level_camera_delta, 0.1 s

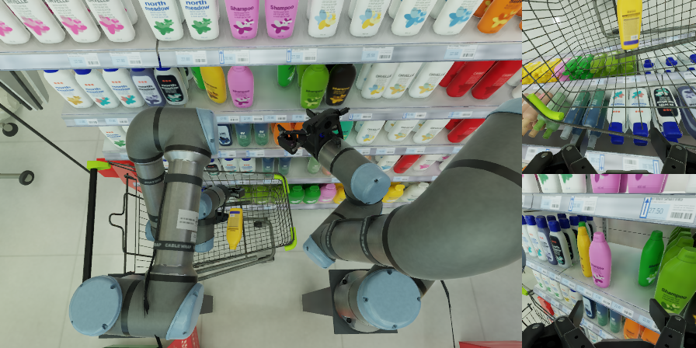R 75 766 460, -47 43 77, 86 0 52, 88. L -139 1253 434, 23 84 50, -97 16 18, 83. Camera 948, -1 93 37, 100 1 0

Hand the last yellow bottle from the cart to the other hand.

R500500500500500500501 L496537473489499496501
